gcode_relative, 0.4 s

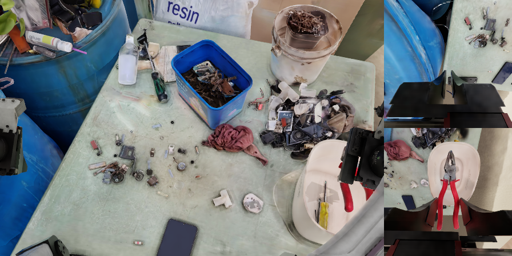R 211 -392 248, 39 -7 -92, -18 -98 0, 60. L 190 327 181, 42 0 -91, 0 -100 0, 13. Camera -25 -88 815, 49 5 -87, 11 -99 0

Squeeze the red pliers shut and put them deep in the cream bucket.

T1 G91 G1 X-2.4 Y-9.7 Z-1.5 A0.0 B0.4 C-1.3 S19.1
T2 G91 G1 X0.0 Y0.0 Z0.0 A0.0 B0.0 C0.0 S12.9
